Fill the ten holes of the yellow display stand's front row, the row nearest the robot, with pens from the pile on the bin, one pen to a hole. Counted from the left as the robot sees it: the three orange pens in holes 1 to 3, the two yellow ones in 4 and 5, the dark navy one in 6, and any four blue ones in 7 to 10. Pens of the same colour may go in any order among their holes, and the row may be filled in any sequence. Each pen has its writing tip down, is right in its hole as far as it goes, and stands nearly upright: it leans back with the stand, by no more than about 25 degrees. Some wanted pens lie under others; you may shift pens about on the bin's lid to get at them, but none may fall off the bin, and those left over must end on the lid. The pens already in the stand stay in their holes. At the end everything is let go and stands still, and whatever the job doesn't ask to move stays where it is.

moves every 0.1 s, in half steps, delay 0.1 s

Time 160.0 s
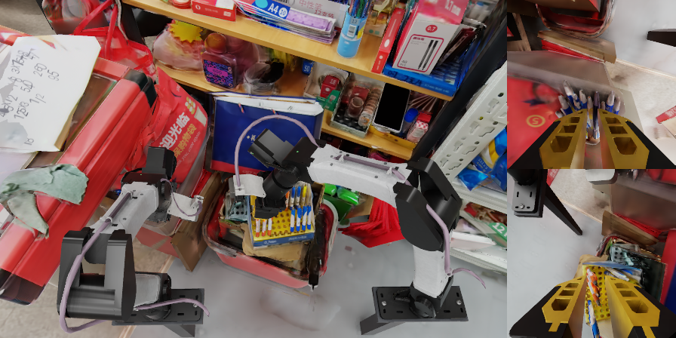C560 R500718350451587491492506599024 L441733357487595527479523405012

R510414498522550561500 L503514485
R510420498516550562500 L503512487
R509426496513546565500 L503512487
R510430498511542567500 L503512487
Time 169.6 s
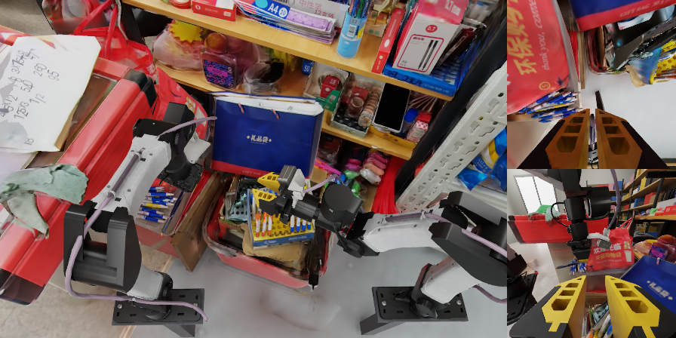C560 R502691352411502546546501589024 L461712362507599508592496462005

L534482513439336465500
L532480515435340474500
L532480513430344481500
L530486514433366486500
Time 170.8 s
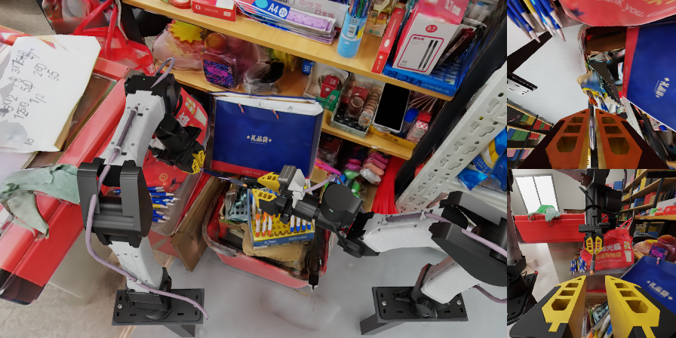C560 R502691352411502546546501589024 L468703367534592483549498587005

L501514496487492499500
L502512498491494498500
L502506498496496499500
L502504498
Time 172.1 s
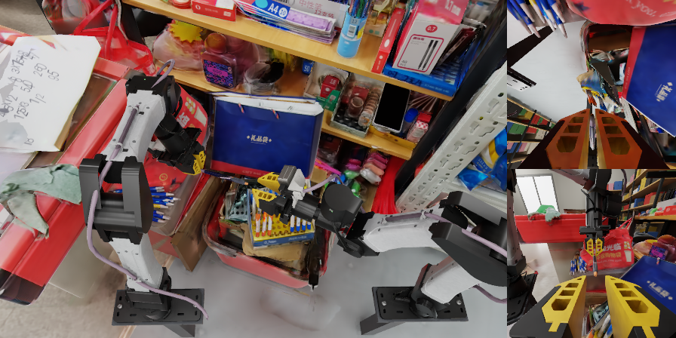C560 R502691352411502546546501589024 L468705366536591480546502589005

hold
hold
R491504504
R481508508
R467516516
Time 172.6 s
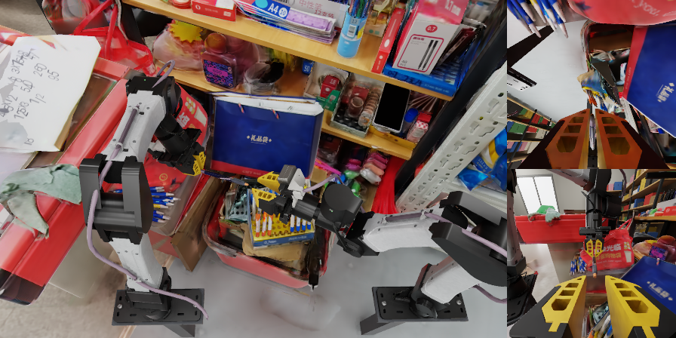C560 R502690352411501546546500589024 L468705366536591479546502589005

R455532520
R455538518
R462534513498498498500
R474526504
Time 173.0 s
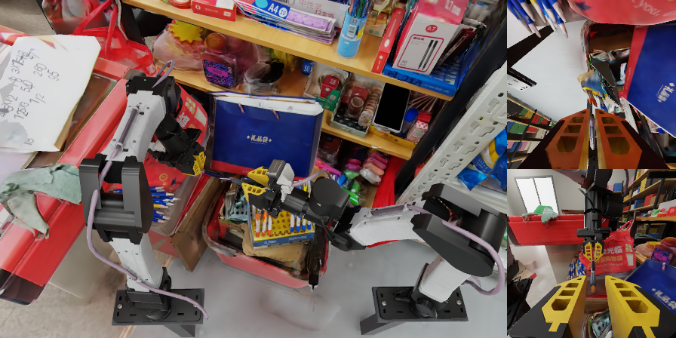C560 R496691356411500546546500589024 L468705366536591479546502589005

R485526499
R491524496
R491522496
R491522496
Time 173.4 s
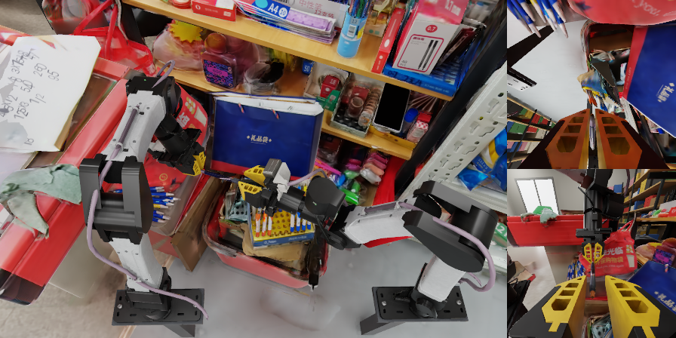C560 R495691357411499546546500589024 L468705366536591479546502589005

R490522494
R493522495
R497512497
R500506500
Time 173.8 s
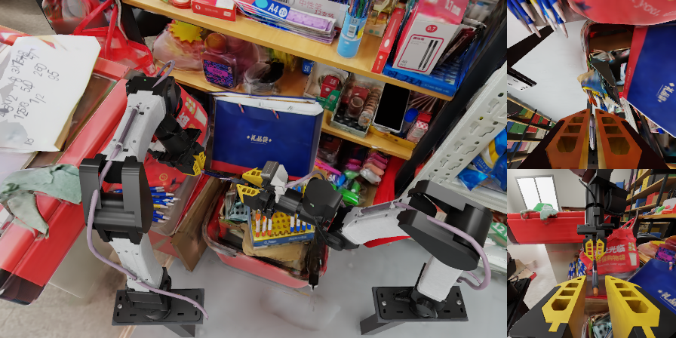C560 R494694356411500545545500589024 L468705366536591479546502589005

hold
hold
R500502500500500498476
R500502500500500498476
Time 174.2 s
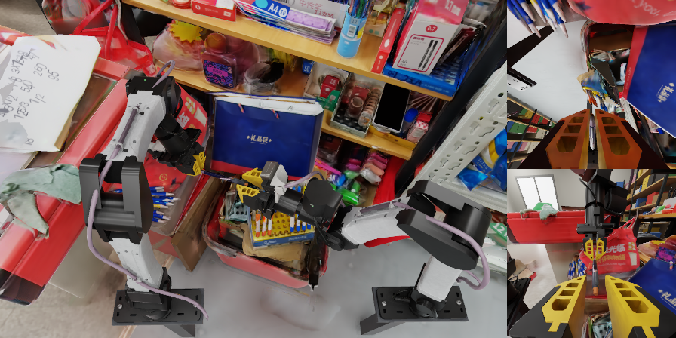C560 R494694356411500545545500589016 L468705366536591479546502589005

R500500500500500500493
R500502500500500500493
R500502500500500498493
L500498500500500500517
L500498500500500500517
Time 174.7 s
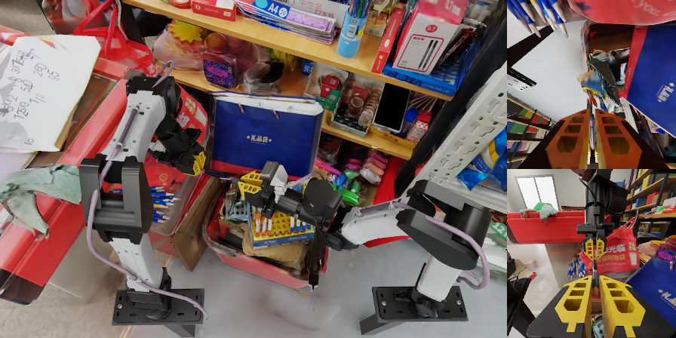C560 R494694356411501545545500589008 L468705366536591479546502589008

L500498502500500500510
hold
hold
hold
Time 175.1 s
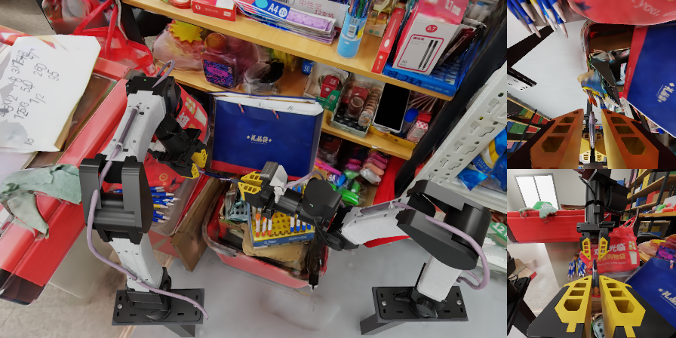C560 R494694356411501545545501589008 L468705366536591479546502589022

R500496500
R500496500
R500496500 L498494502
R500494500 L497488503
R510492492498498492493 L491486504508512500500
R521488483496498484493 L485488505516522500500
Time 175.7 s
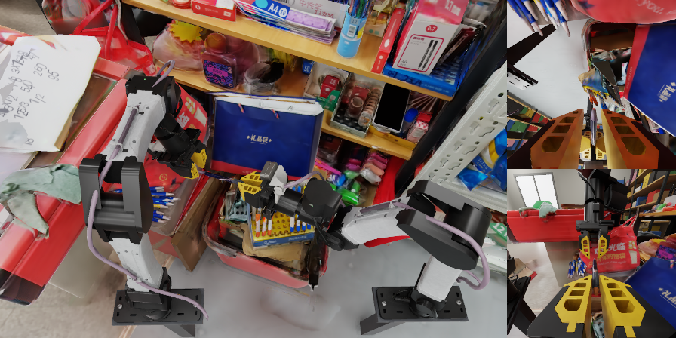C560 R494696356411504545545501589008 L468704366536591479546503589022

R544466468495492470493 L474502496533552501500
R562452455495486458493 L468510487548578504500
R571444453495476450493 L459520472561608509500
R567434460495468450493 L455526463567628514500
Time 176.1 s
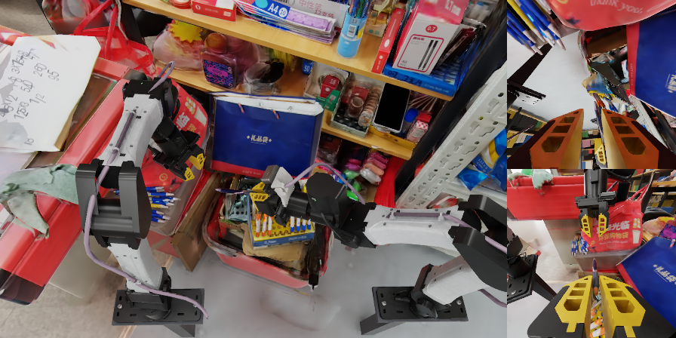C560 R502698350415534539541499591008 L465706365531594484566490575022

R559442470493462450493 L450534460564644522500
R551454470491458451493 L450538458562652529500
R543472480487452452493 L448540460555658537500
R536488494486448454493 L450538460551660544500
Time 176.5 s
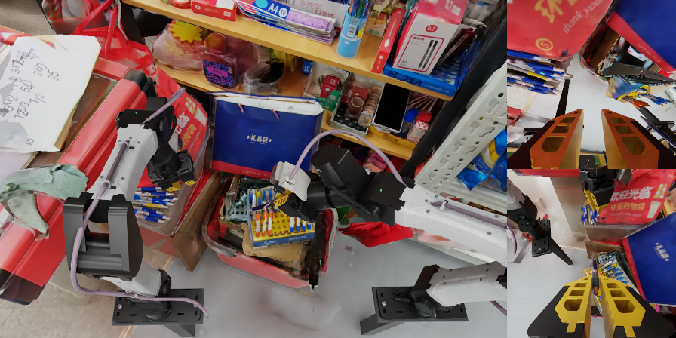C560 R515692343430568519525499597008 L458712360518598501597482513022

R530522514480446455493 L452538462544662552500
R527542521476442456493 L452538462539662557500
R522558526476446466493 L448538462531660565500
R516566527478450476493 L447540465526658570500
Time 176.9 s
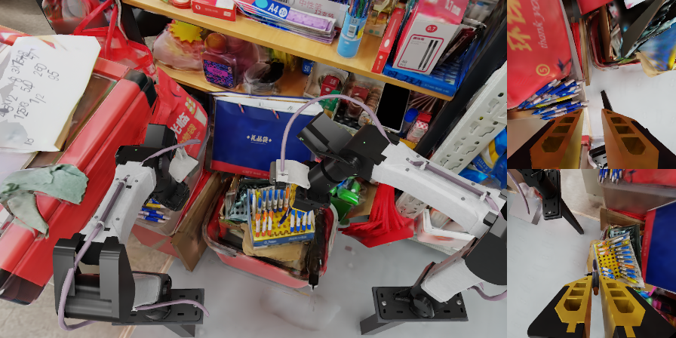C560 R522696343455589490503512599008 L451718354504598518579508439022

R513562522487462489493 L446540469518642570491
R508554517491472498493 L446540471511628567491
R505542511497484505493 L452534480506596552495
R504538507498492509493 L460528486501568539500
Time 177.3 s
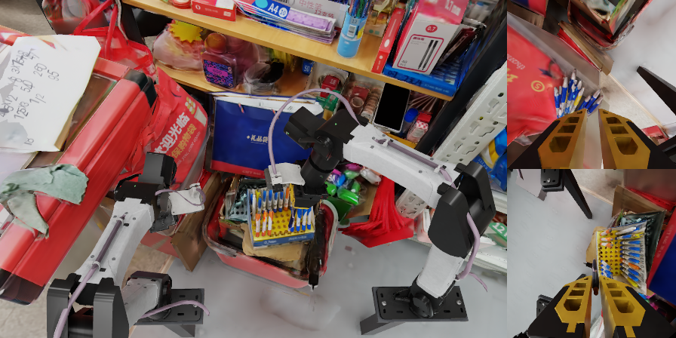C560 R524706347467592478487519597008 L444725349491595531518532407013

R506536501495496507493 L468520495499542525500
R511532493492498502493 L479516497499524515500
R509520494492500502493 L487510497500514508500
R507516494492500502493 L493506497501508506500
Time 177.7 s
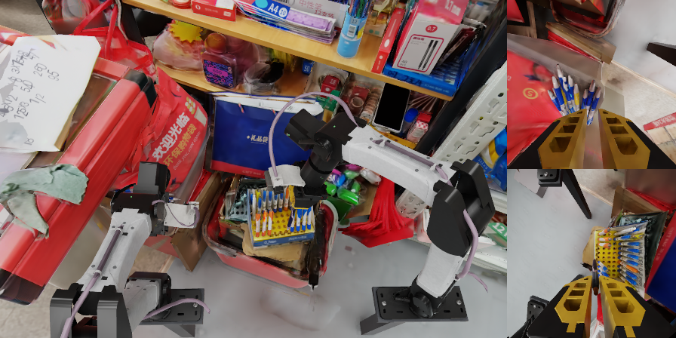C560 R524709348466592478484517597008 L440728348487593533495533406013

R507516494492502502493 L496504499503506503500
R507516494492502502493 L498504498
R507516494492502502493 L498504498
R505512495492500502493 L498504498
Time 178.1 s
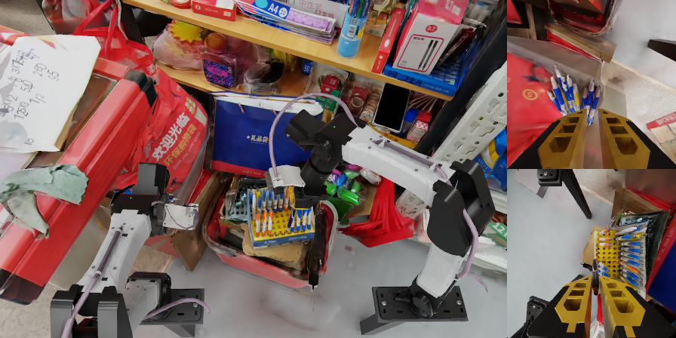C560 R524710348466591477484518597008 L439728348487593534492533406013

R502506498
R500504498
R500506498
R502506500
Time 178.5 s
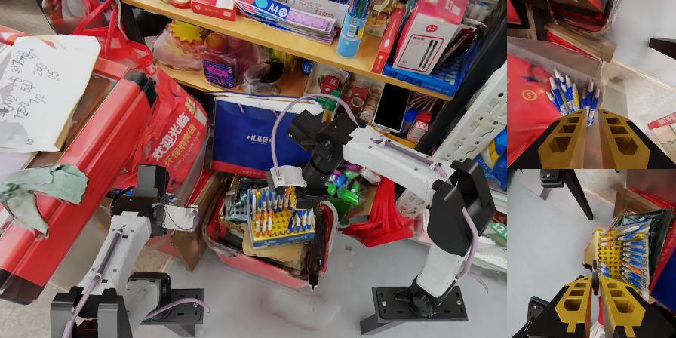C560 R524710347465590476484520597008 L439728348487593534491533406013

R502506500
R500504500
R500504500
hold
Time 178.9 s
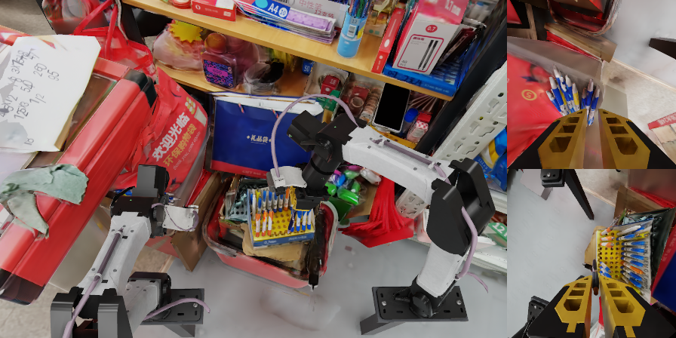C560 R524710347465590475484521596008 L439728348486593535491534406013

hold
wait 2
L504506518503506495500
R498500500502502498493 L508510535506512490500
R497502503 L512524544505518487500
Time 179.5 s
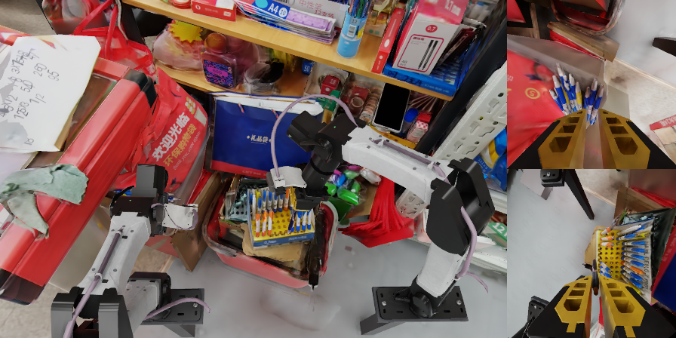C560 R524711347465590475484521596008 L439728350487592538491537408013

R495504507501502496493 L520536545502524483500
R492510512503502495493 L523534528497520486500
R492512518507502494493 L521530510494516491500
R489508523509502496493 L516520500494510493500
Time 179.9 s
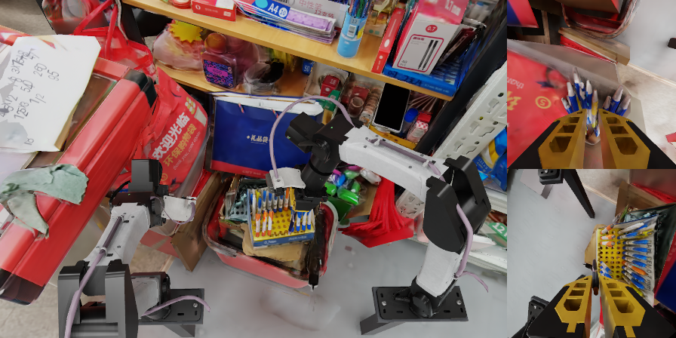C560 R524713348467591474484522596008 L439732358493590542486541410013

R489508523510502498493 L514512497495506495500
R488502521510502498493 L511508495497504495500
R489498517508502498493 L512508497497504495500
R491494514506502499493 L512508497497504495500
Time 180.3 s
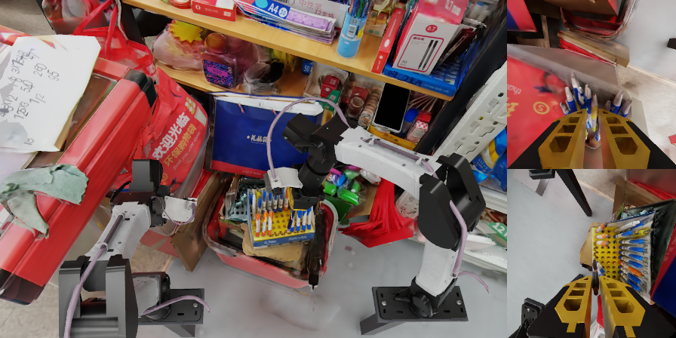C560 R524716350468592476485520597008 L440733358494591542485541410013

R489492513506502501493 L510506500497504495500
R489488513507500503493 L510506498497504497500
R488486511507500503493 L506502501
R490486510506500501493 L504500501
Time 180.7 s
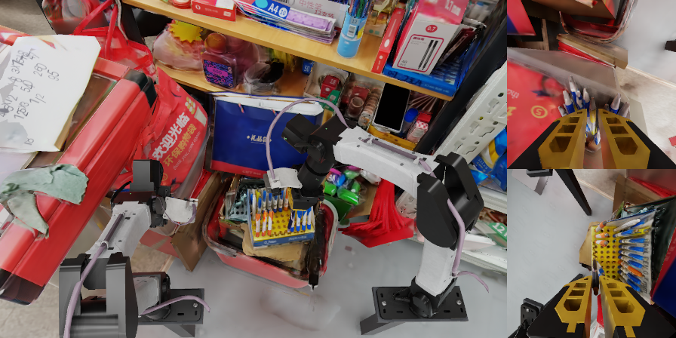C560 R524717350469592476485520597008 L441734358496591541485540410013

R490486510507502503493
R492488508
R495492503
R496492501
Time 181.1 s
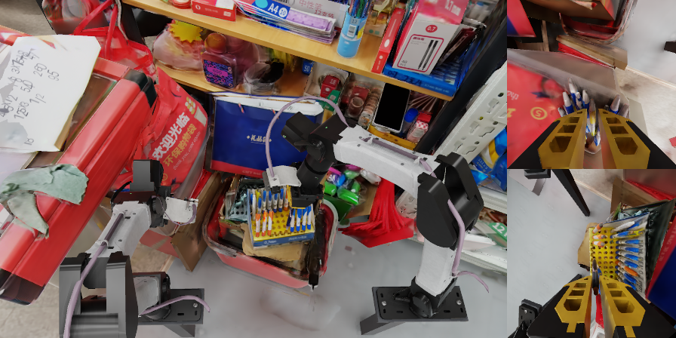C560 R523716351468592478485518597008 L441734357497591540484540409013

R496494499
R498496498
R498496500
R500496500
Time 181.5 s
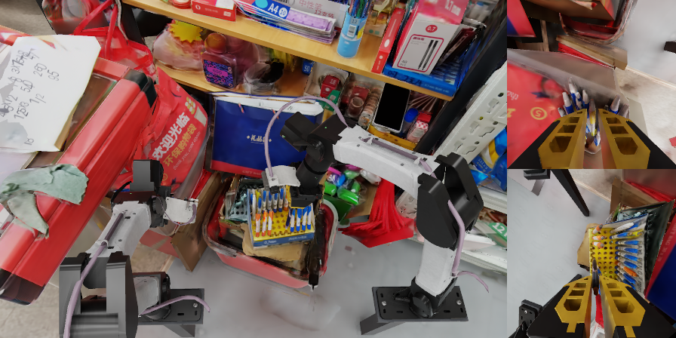C560 R523715351468592478486518597008 L441734357497591540484539409013

R500496500
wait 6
L505500503502500498500
R500496498 L509500504501502496500
R500498498 L514500507502502491500
R500500498498498498493 L521500510504504489500
R502512498495498497493 L518502508502504489500
R502520498495498495493 L515504503498502492500
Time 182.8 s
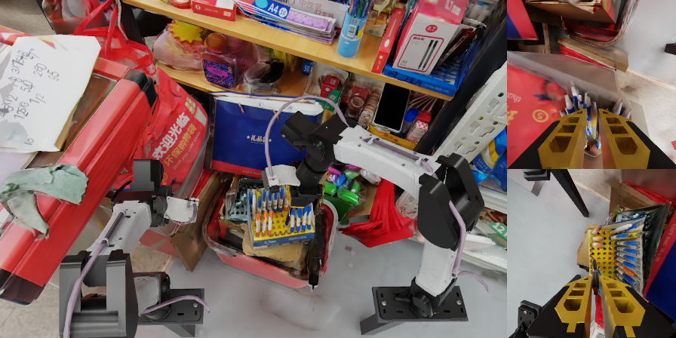C560 R523715352468592479486517597008 L442734358500591541484540410013

R501530496492500494493 L510508500497502495500
R503540495490500490493 L508508500497500497500
R503540495490498490493 L508508500
R503540495490500490493 L506506501497500497500
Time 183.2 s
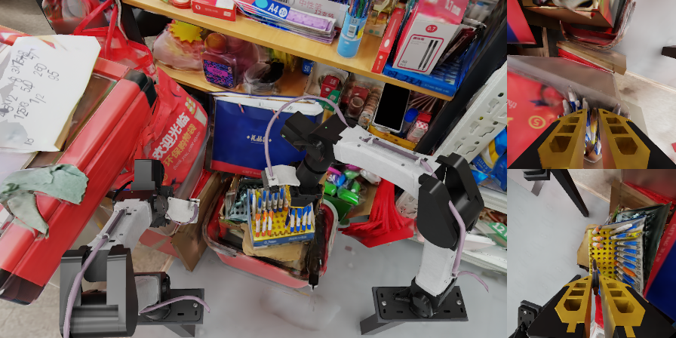C560 R523716352468592478486518597008 L443735358501592539484539409013

R503530495492500492493 L506506499
R503526495492498494493 L506506499
R503526495492500494493 L506506499
R503526497492500494493 L505506497
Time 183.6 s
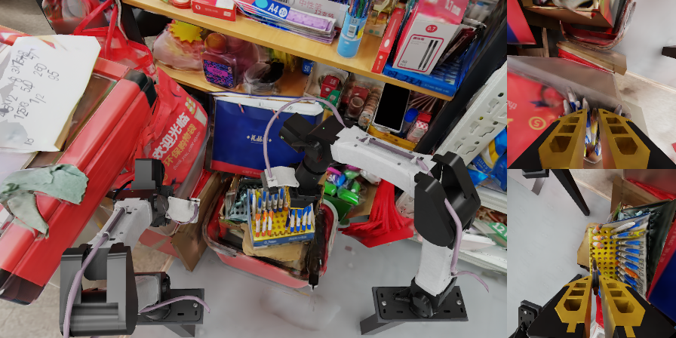C560 R523717351469592477486519597008 L443736358502592539484538409013

R503522497495500495493 L506506499
R502512498 L503504497
R502504498 L503504497
L503504497
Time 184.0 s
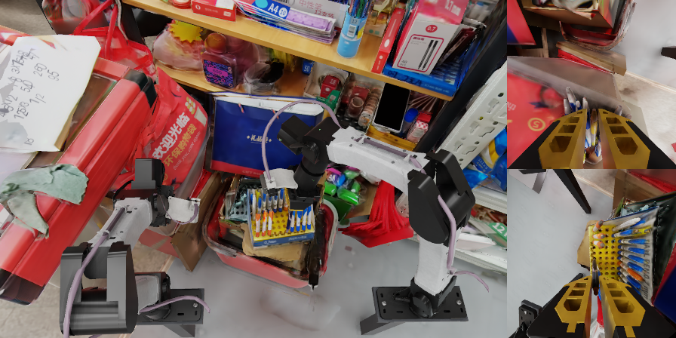C560 R523720351471592475486522597008 L443736358502592538484538409013

L503504497
L503504497
L503504497
L503504497
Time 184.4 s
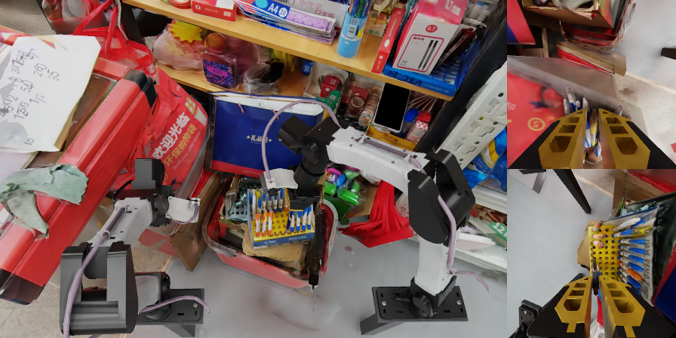C560 R523720351471592475486522597008 L443736358502592538485538409013

L503502497
L503504497
L503504497
L503504497
R502506498498500498507 L503504497
R500510498 L503506495
R498518498496498499500 L503506495
R496524499494498499500 L503506495
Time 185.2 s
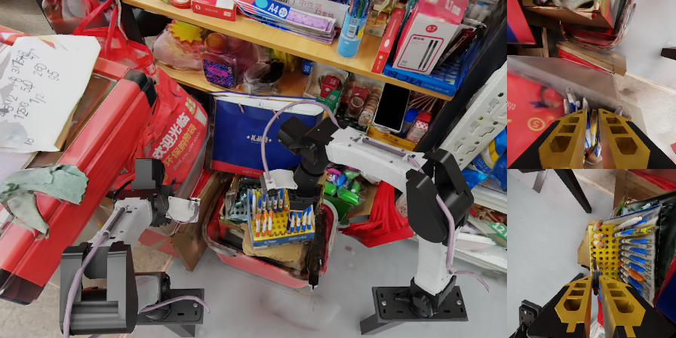C560 R523721351472592474486523596008 L443736358502592538485538409013

R496530499492498500500 L503506495498502498493
R494530499492498500500 L503506495498502498493
R496522499494496501500 L503500495500502500500
R494514499 L502492498504500501500
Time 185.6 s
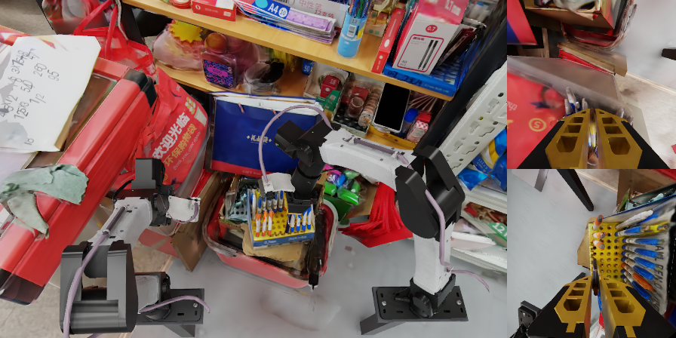C560 R522726351474592471487527595008 L444736358502592539485539409005

R494506501 L501480504510500500500
R496502501 L502468508515500501500
R496500501 L498462511516500500506
R496500501 L497460513519500502500
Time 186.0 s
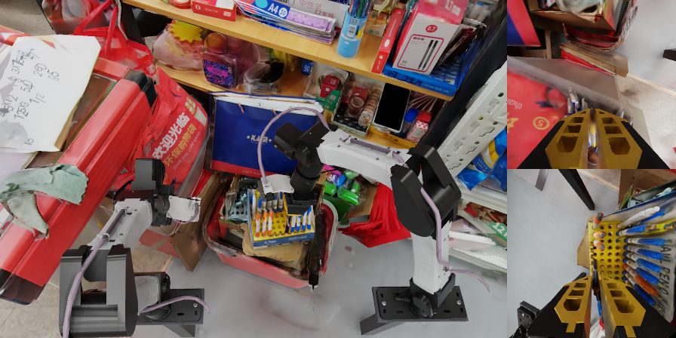C560 R522727350475592470486528595008 L444734359503591541485541410005

R496498501499498504516 L496468511515500503500
R496500501499498504516 L494476510513500503500
R496500501499498504510 L494480508509500504500
L494482508509500504500
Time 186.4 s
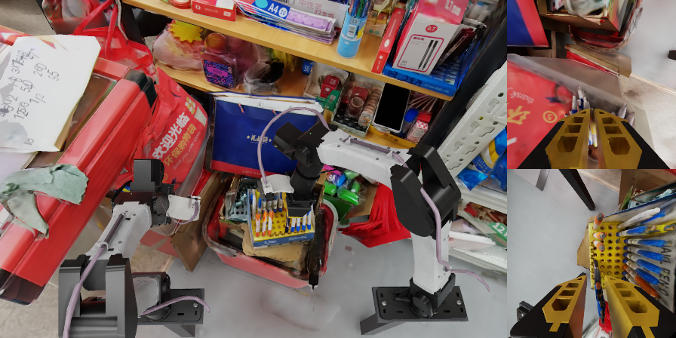C560 R522727350474592469485528595023 L445732359504590544486544411005

L494482508509500504500
L494482508509500504500
L494486508507500505500
L493490506505500505500
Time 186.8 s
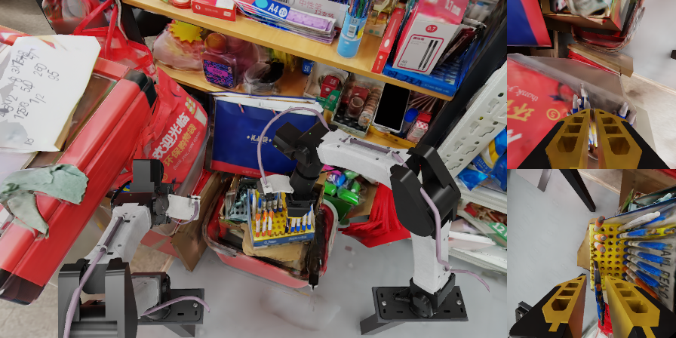C560 R522727350473591469484528595024 L445731360504589546486546412005

L495494503
L495496503
L495498503
L496500501
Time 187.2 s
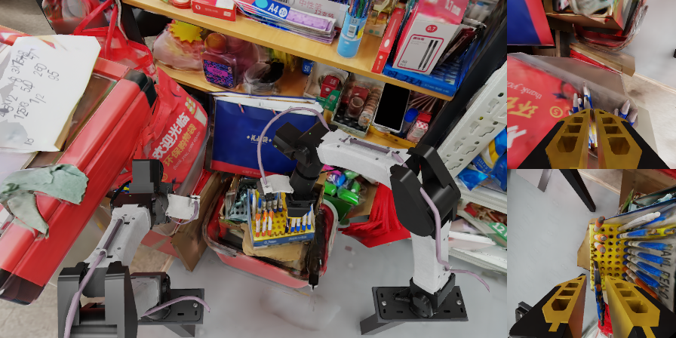C560 R522727350473591469484528595024 L444730360503588547486547413005

hold
hold
hold
hold
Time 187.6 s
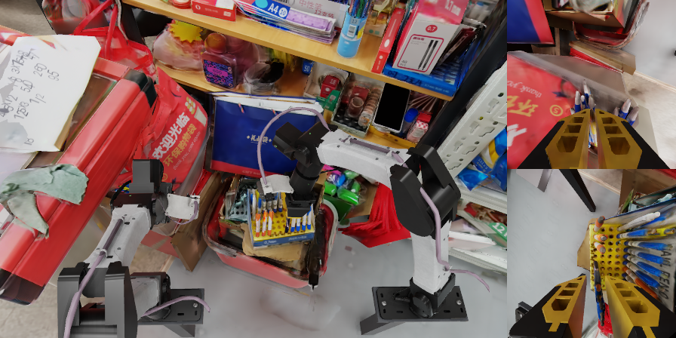C560 R522727350473591469484528595024 L444730360502588547485547413005

hold
R498490502502500502500
R498482502505500503500
R497468505508500506500 L504498499
R495452505512500510500 L506496499
R491444506515504513500 L518488498
R489438507518508518500 L528480498
R485436505525520527500 L536472498498496492500
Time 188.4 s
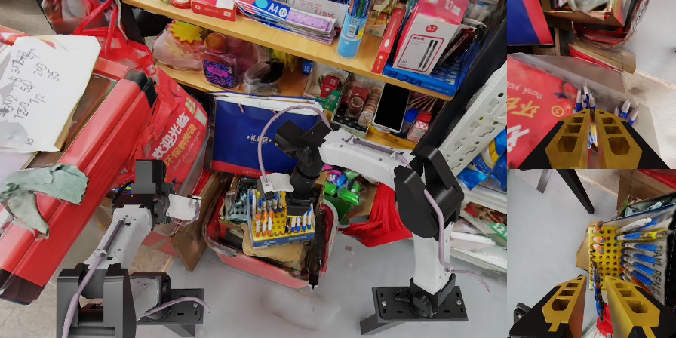C560 R521724351470591472484524596024 L445730360501588548482547414005

R482438500526530533500 L535466500495486489500
R476430493524540542500 L539454508493462477500
R470426486523544548500 L543450511486440464500
R469426480518546551500 L538452514474406448500
